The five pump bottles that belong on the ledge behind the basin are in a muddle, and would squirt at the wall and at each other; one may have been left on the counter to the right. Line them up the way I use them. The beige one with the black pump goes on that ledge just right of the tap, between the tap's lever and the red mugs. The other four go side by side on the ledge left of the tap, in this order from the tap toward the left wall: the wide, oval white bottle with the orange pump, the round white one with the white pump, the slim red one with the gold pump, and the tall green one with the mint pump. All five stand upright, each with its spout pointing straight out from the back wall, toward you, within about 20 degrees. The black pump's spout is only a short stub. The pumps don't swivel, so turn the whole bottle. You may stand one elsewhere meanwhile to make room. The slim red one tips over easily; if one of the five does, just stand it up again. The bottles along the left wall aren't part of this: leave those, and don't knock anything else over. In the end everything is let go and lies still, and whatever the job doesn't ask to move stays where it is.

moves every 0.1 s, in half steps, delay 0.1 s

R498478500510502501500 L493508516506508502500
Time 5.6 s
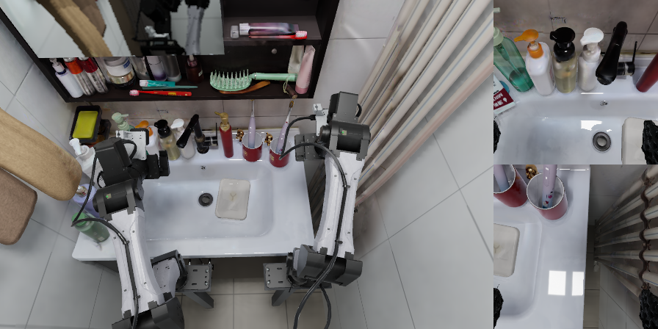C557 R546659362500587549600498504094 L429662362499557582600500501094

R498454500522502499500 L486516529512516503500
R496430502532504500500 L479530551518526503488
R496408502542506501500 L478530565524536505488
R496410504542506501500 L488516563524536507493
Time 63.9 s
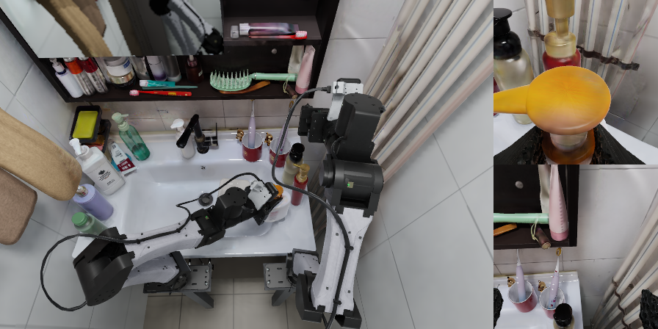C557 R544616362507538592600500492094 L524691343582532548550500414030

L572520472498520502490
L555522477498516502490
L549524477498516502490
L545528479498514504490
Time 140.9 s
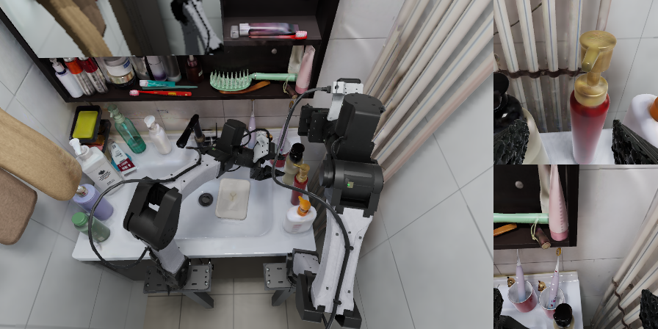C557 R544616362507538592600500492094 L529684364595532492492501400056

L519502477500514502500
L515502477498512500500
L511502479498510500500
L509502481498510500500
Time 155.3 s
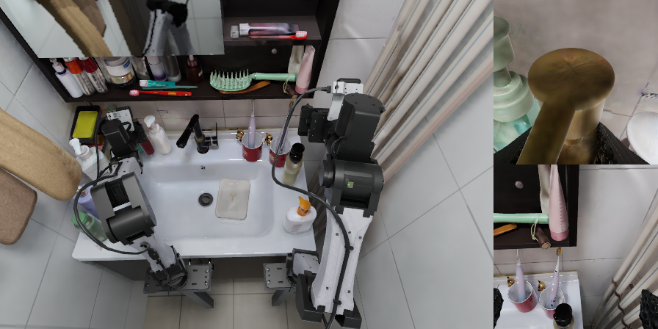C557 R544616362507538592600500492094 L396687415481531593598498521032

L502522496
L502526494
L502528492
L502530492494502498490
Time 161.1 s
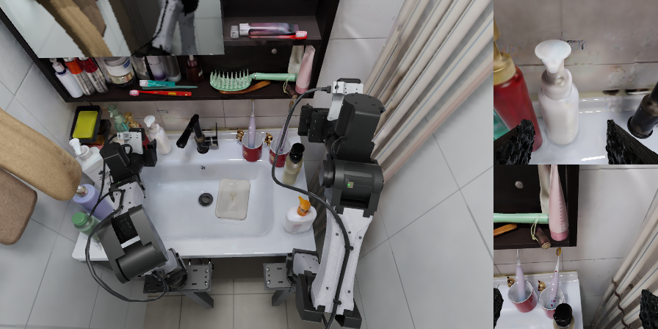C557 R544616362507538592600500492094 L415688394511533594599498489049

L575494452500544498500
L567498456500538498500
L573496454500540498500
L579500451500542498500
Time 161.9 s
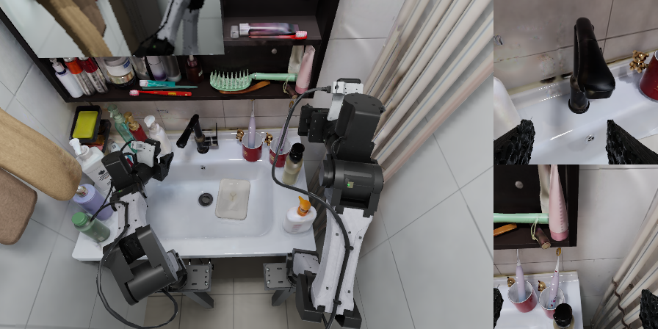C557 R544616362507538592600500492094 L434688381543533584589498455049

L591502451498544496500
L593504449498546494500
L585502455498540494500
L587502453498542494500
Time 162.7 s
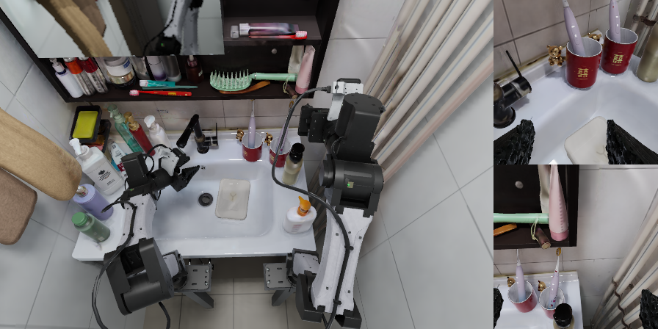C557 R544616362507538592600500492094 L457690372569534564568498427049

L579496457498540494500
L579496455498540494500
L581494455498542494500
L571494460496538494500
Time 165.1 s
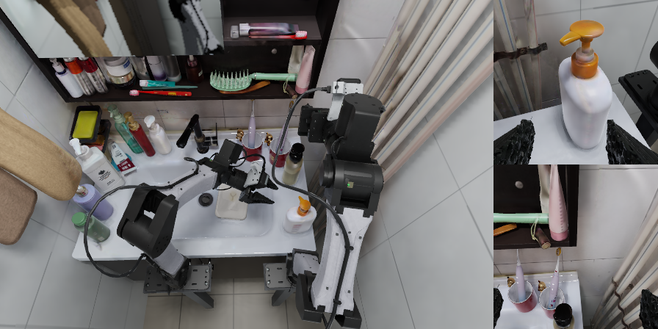C557 R544616362507538592600500492094 L523695344589535471468502405049

L533488478494522496500
L529488480492520496500
L521488481492516496500
L519488481490514495500
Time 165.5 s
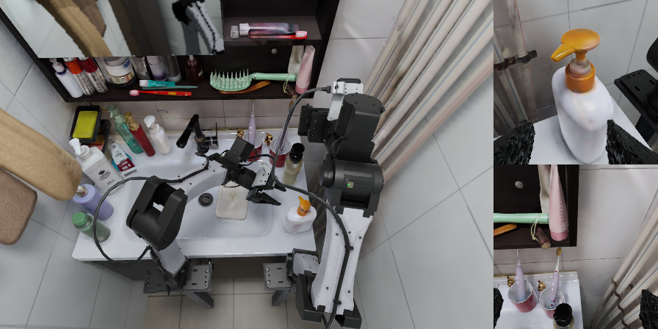C557 R544616362507538592600500492094 L528695343586536464460505408049

L519488481490514497500
L521488481488514497500
L523488483488516497500
L517490483488514497500
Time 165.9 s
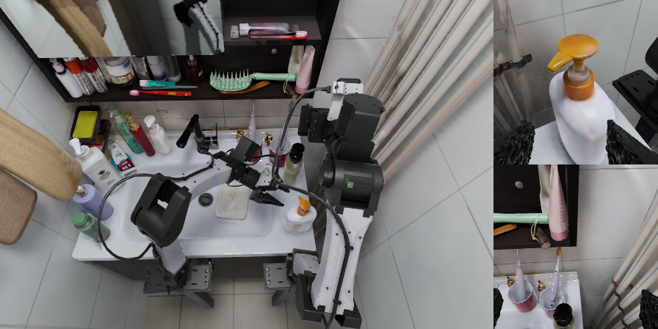C557 R544616362507538592600500492094 L531695342584536461456506410049

L513490483488510497500
L507488482488508497500
L505488484488506497500
L505488486488506497500
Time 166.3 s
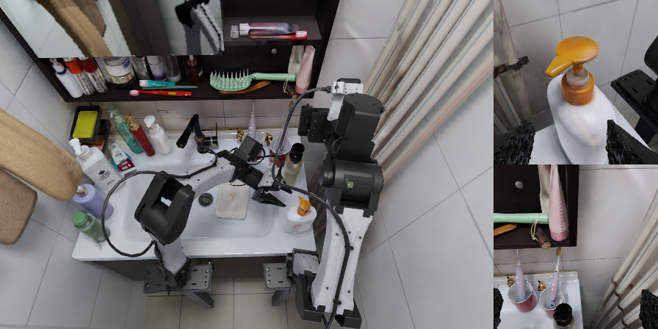C557 R544616362507538592600500492094 L532695341584537459454506411049

L505488486488506497500
L505488486488506497500
L505488490488506497500
L502492494492504498500
L502496496494502500500
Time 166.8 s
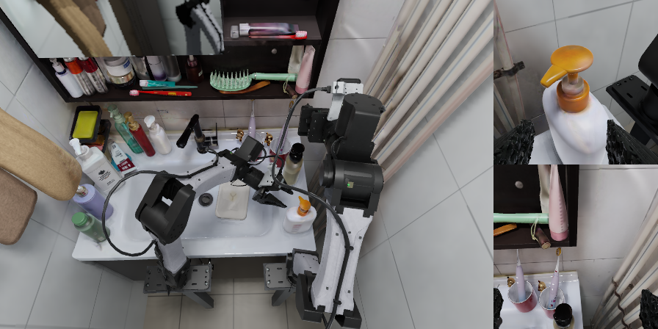C557 R544616362507538592600500492094 L532694340583534456452504412049

L500500496
hold
hold
hold
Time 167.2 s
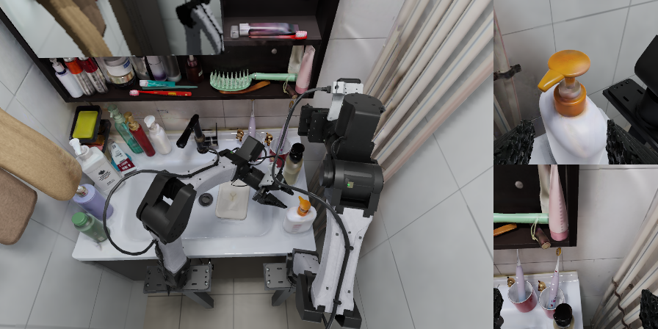C557 R544616362507538592600500492094 L533694339583533455452502413049

hold
L514510493
L529518484
L539524478
L539530482
L534528494504492502500
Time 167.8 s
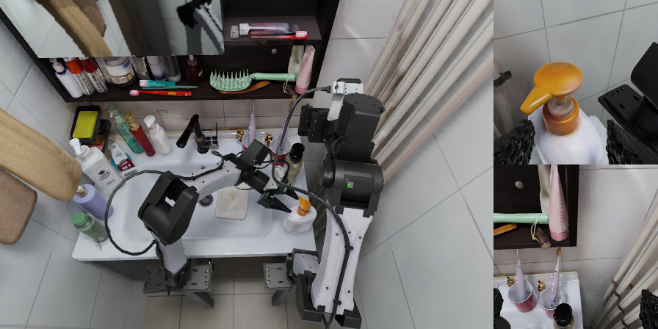C557 R544616362507538592600500492094 L537694335582532452449500414049

L524522505504492502500
L520520507506492500500
L520520505506492500500
L520520501506494500500
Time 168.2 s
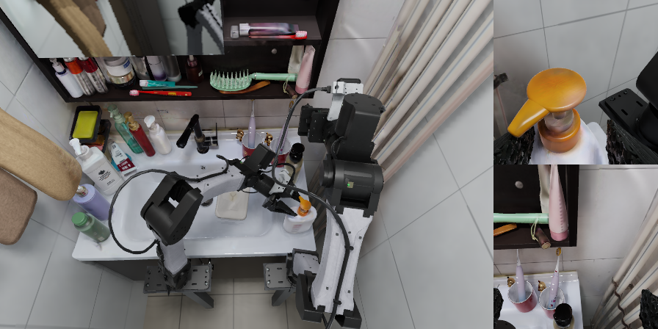C557 R544616362507538592600500492094 L540696333582532452449500414049

L518522499506494500500
L518522501504494500500
L516522501504492502500
L514522503504492502500
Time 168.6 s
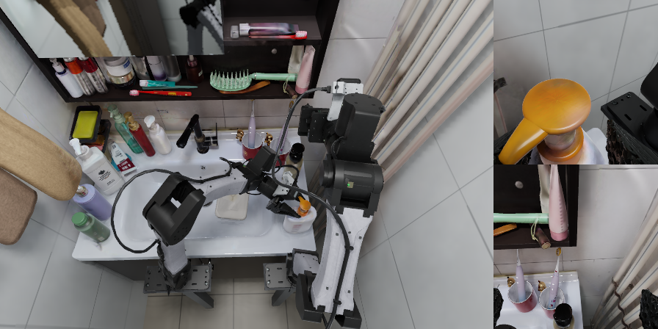C557 R544616362507538592600500492094 L543697332582531452449500414049

L508520504506492502500
L504518508506492502500
L502518508506494502500
L502518508506494502500
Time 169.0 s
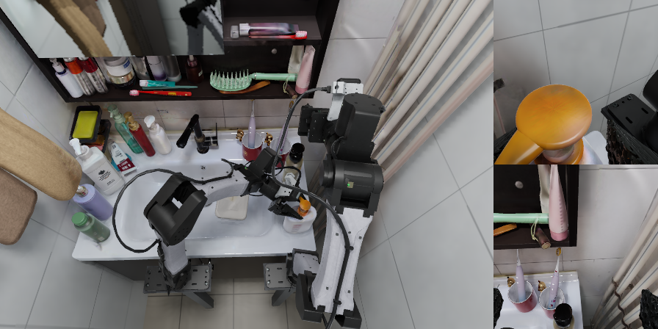C557 R544616362507538592600500492094 L544697331582531452449500414049

L502518508506494502500
L502516508504494502500
L502510506
L502504504
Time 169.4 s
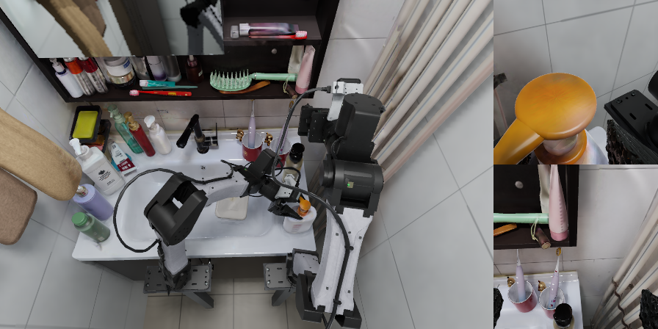C557 R544616362507538592600500492094 L544699332583533454451501413049

hold
hold
hold
hold
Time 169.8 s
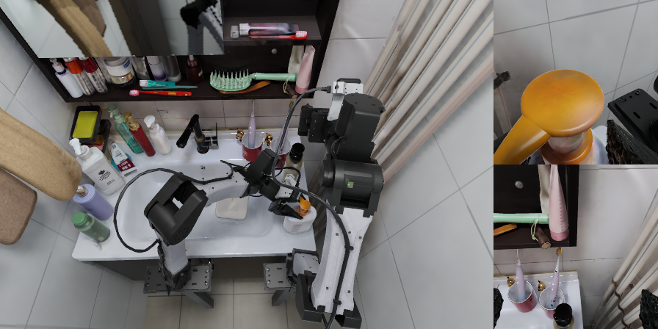C557 R544616362507538592600500492094 L545699333583533455452502412049

L498500498500500500471
L500498498500500500471
L500498498500502500484
L500498500500500498490
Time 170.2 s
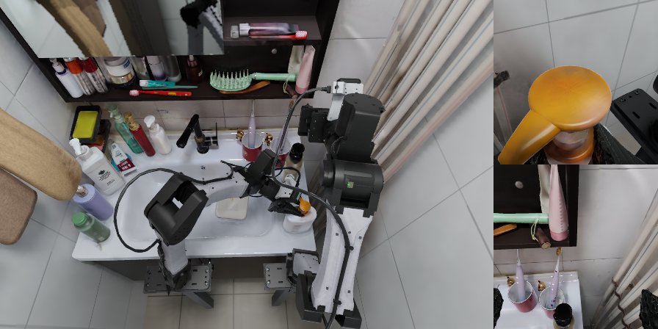C557 R544616362507538592600500492094 L545700333583533455452501412030

L500498500500500498491
L500498500500500498491
hold
hold
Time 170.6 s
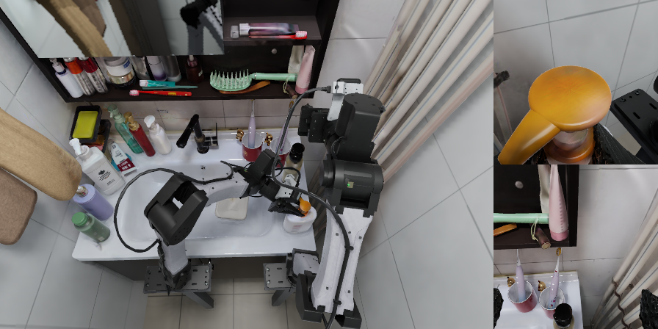C557 R544616362507538592600500492094 L545700333583533455452501412029

L500490500
L500480500
L498472500
L498462500
L500462500
L500462500
L500462500
L500464500
L500464500
L500464500
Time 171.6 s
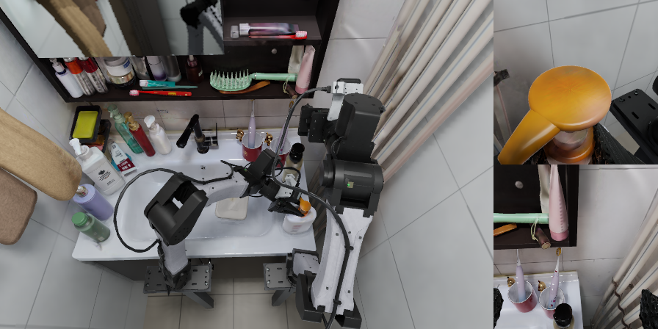C557 R544616362507538592600500492094 L544700333583534455453499412029

L500466500504502494490
L504466500507504490490
L506470502507504490490
L506478502507504490490
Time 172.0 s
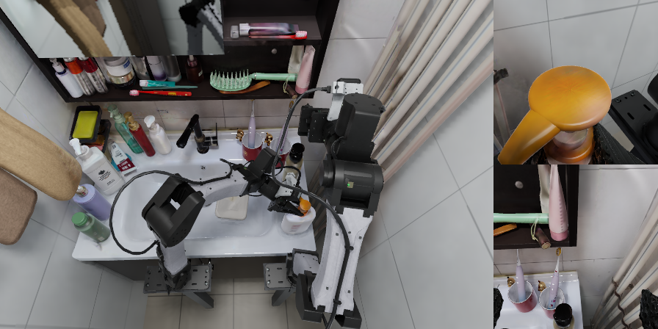C557 R544616362507538592600500492094 L544697333583535456453499412029

L502488500504504492490
L500494498502504494490
L500496498502502494490
L500496498
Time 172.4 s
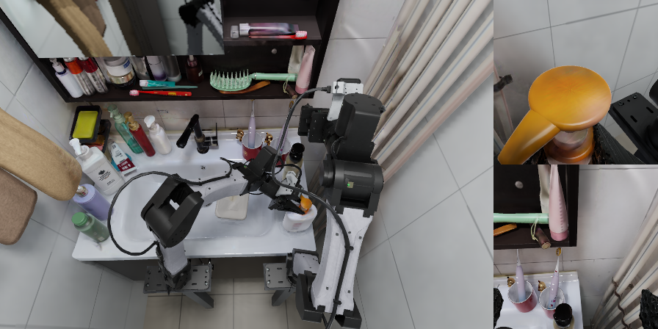C557 R544616362507538592600500492094 L544696333583535456453500412029

hold
hold
hold
hold
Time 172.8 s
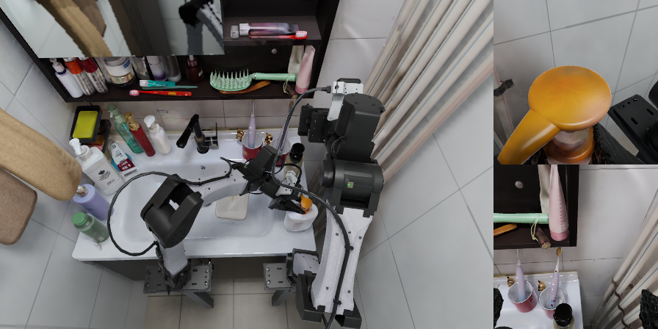C557 R544616362507538592600500492094 L545695333583533455452502412029

L498506498
L496508498
L496508498
L498506498
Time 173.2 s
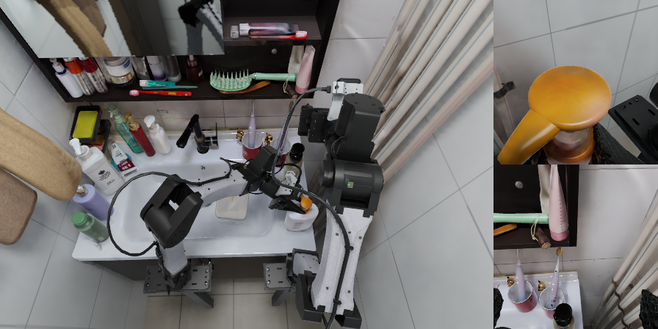C557 R544616362507538592600500492094 L545695333583533456452503412029

hold
hold
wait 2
L498498504500492502490
L494496508500484500490
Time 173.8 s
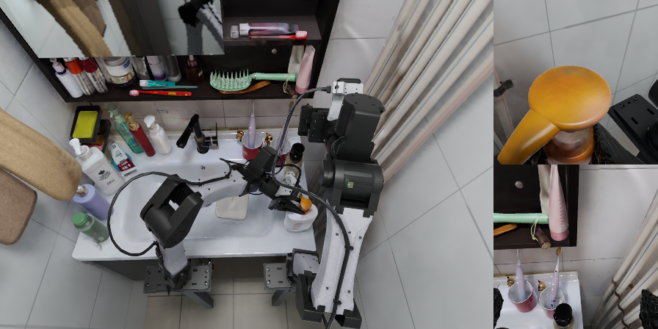C557 R544616362507538592600500492094 L544695332583533456452503412029

L489490515502472500490
L490486527504462498490
L494482538506452498490
L495478546506446496490
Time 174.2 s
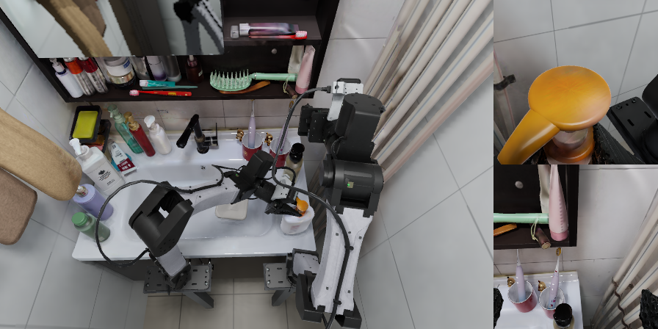C557 R544616362507538592600500492094 L541694331587532463461501408029

L499478554504442496490
L501476558504440494490
L506476560506438492490
L508476561506436492490
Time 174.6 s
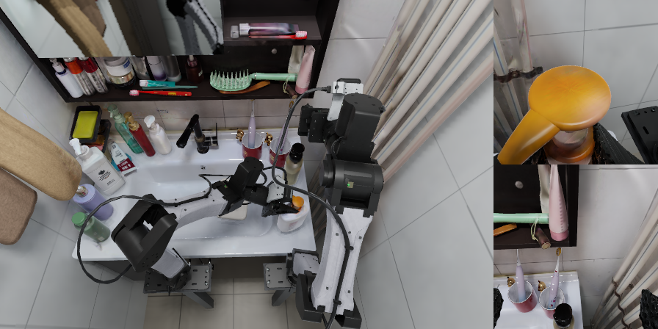C557 R544616362507538592600500492094 L538692334593532484482501402029

L510474565507434490490
L512472571507432488490
L514474575507430486490
L515474577505430486490
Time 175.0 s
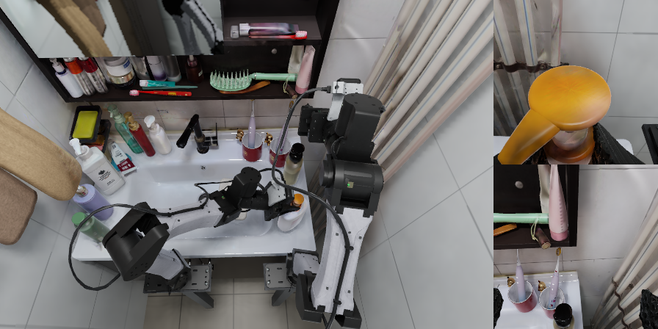C557 R544616362507538592600500492094 L538693337594533505506500400029

L516474575507432486490
L514472575507438486490
L510476571507444486490
L508482569507448486490
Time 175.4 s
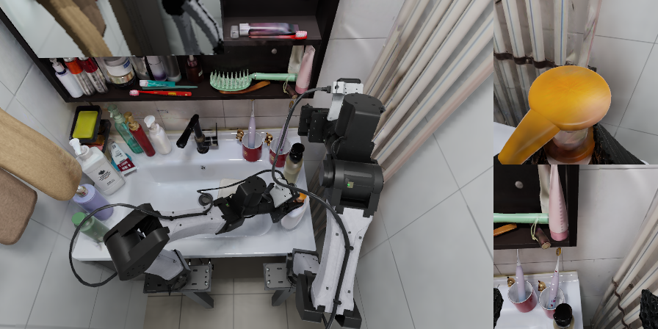C557 R544616362507538592600500492094 L540693341591532525527499404029

L510488565507452488490
L509490559507460490490
L507488555507462490490
L509480553509464488490
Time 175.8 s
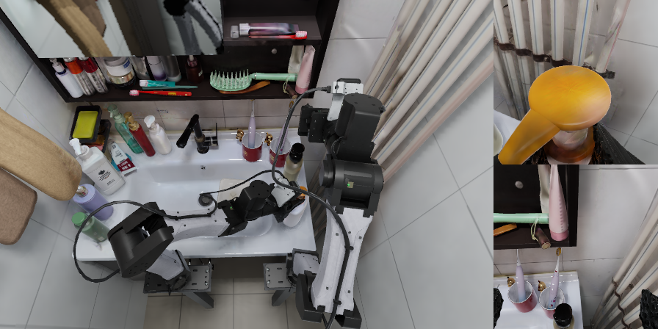C557 R544616362507538592600500492094 L541694344587533536539498408029

L509476549511468489490
L507474545511472489490
L507470545511476489490
L507470543511478487490
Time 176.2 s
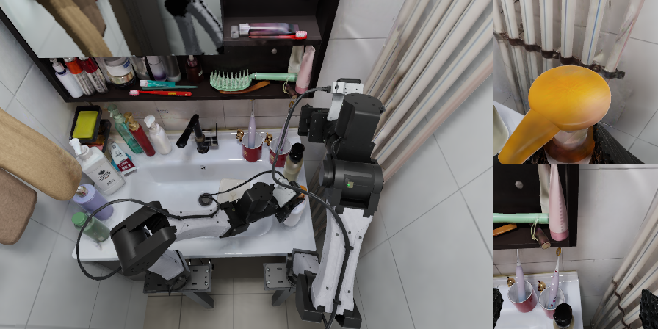C557 R544616362507538592600500492094 L541695345585533541544498410029

L510470539511480487490
L508468537511482489490
L506464530511484489490
L505460524511488489490
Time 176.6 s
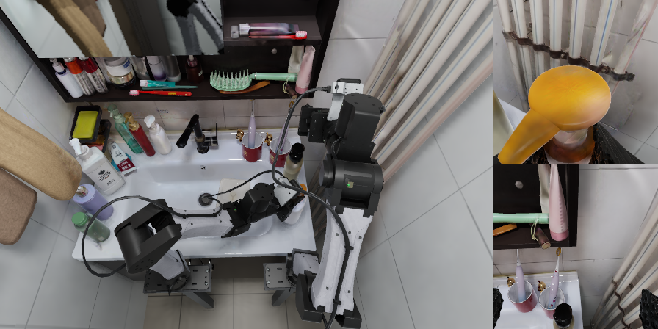C557 R544616362507538592600500492094 L541696348583532545548498412029

L505468516507492490490
L502484508504496496490
hold
L498508498
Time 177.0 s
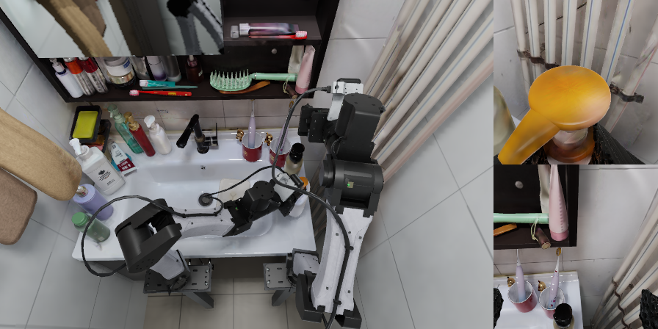C557 R544616362507538592600500492094 L542690351582525551553499415029

L500508496
L500508496
L498508496
L498508498
L498508498
L498508498
L498508498
L498508498
L498516496496502504490
L500522492494502506490
L501526490492502508490
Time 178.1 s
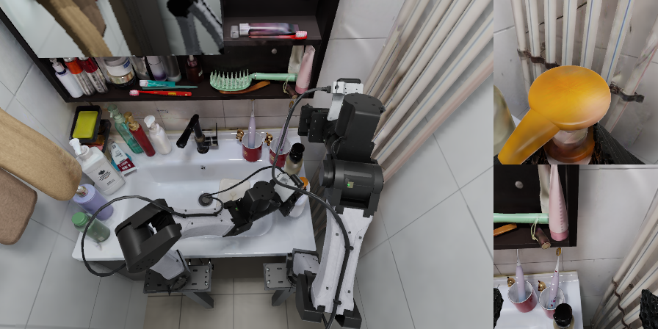C557 R544616362507538592600500492094 L542691351582526551552500415029

L499530490491502510490
L501530490492502508490
L500528492492502508490
L500526492492502506490
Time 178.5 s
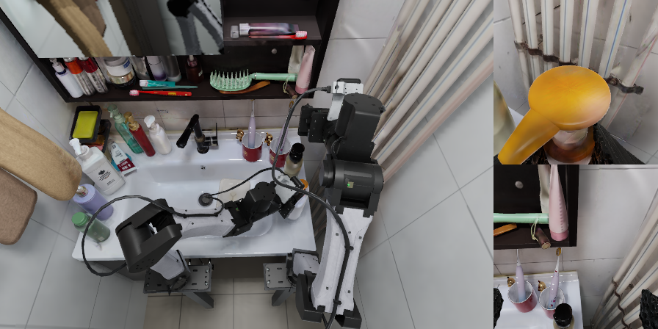C557 R544616362507538592600500492094 L542693350582530549552500415029

L500526494494502504490
L500524494
L500524494
L498522494
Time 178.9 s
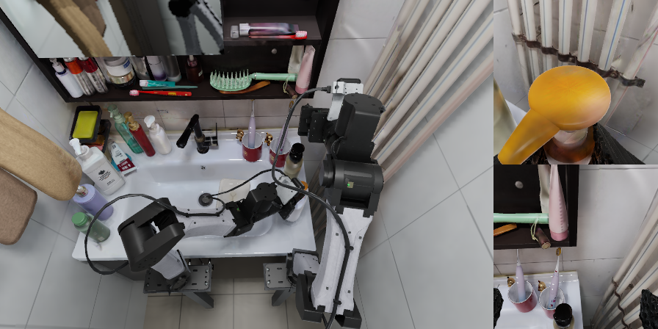C557 R544616362507538592600500492094 L542697350581533549552500414029

L498520494
L498520494
L498520494
L496516494
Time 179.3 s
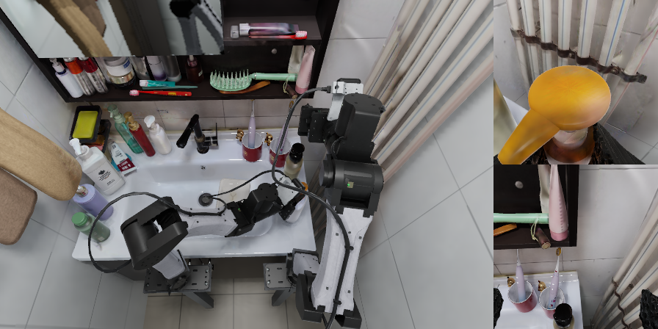C557 R544616362507538592600500492094 L542698350581534549552500414029

L494514492
L494512492
L494512492
L494512492
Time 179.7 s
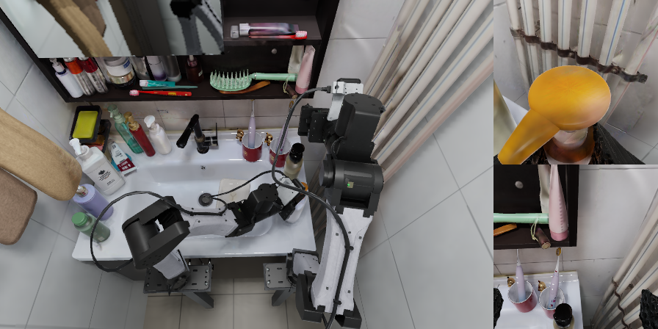C557 R544616362507538592600500492094 L542699350581533549552500414029

L496510494
L500504496
L500504496
L500502498
